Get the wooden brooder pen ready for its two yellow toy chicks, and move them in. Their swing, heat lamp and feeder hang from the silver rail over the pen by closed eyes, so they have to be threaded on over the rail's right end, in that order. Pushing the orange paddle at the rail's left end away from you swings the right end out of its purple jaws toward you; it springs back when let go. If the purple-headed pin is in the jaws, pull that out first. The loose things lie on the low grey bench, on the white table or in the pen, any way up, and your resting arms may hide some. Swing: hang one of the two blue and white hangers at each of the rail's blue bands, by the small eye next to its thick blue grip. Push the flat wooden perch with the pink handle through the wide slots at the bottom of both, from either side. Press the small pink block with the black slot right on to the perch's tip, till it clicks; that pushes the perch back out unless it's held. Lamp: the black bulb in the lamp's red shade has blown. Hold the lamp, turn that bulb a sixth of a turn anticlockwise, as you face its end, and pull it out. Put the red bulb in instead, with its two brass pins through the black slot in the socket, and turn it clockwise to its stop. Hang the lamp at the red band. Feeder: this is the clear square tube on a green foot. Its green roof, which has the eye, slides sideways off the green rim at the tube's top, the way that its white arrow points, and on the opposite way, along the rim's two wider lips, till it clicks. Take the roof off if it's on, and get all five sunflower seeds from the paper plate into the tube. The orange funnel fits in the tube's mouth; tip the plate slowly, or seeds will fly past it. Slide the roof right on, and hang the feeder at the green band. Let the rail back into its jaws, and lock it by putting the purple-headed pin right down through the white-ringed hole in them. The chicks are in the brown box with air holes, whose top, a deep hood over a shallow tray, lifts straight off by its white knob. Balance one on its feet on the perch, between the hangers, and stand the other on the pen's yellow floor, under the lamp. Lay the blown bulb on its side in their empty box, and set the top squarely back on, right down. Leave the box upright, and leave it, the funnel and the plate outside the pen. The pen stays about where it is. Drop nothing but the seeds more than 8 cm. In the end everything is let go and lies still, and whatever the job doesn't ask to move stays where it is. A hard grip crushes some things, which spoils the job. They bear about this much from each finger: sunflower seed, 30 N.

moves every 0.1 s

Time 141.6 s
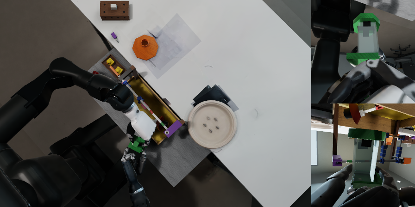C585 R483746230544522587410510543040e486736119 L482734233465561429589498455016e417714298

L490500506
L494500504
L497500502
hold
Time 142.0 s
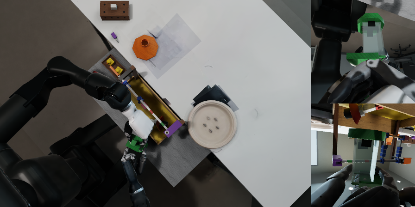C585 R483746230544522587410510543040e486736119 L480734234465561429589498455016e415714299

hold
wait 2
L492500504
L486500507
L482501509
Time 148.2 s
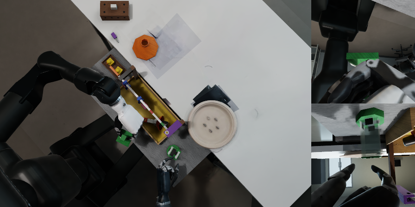C585 R522763212564548560435494575029e481737115 L470734238465561429589499455016e406715304

R529486534489522519500
R532492541489522519500e539494553
R532494547490522519500e543489563
R540489547489523517500
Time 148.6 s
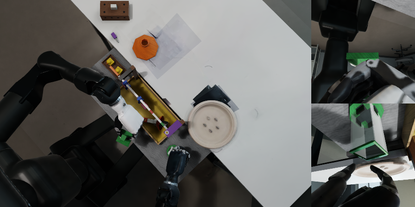C585 R534766222560577524468496595027e493735133 L470734238465561429589499455016e406715304

R539485549491522516500
R532489552491520517500e530473582
R528492552492521517500e526464581
R534487549493523514500
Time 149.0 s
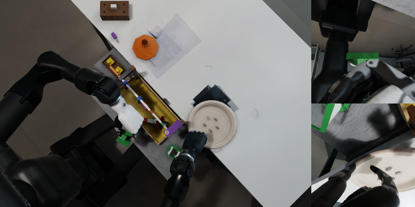C585 R548768236540591492501508600027e502728161 L470734238465561429589499455016e406715304

R529490549495522510500
R519499550495520507500
R506508540497512504500e489468567
R498513530499505502500e488477548
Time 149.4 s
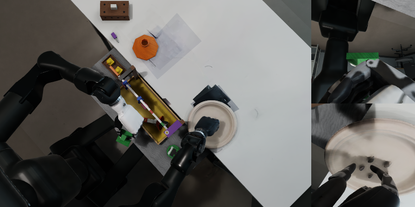C585 R556772248527594478523516596027e501716187 L470734238465561429589499455016e406715304

R499509516
R500508506
R499506504500500499487
R499505502499500500487
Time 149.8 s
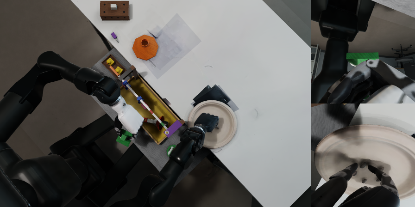C585 R556774251527594478525515596016e499714194 L470734238465561429589499455016e406715304

R499505501500500500489
R500505499499500500495
R500504499
R499503499
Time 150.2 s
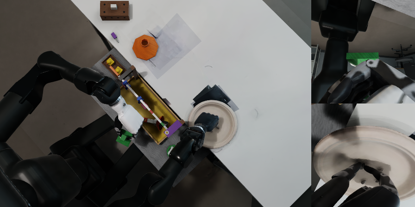C585 R556775251527594478525515596004e498713196 L470734238465561429589499455016e406715304

R499503499
R499503498
R499503499e502501496
R499503499
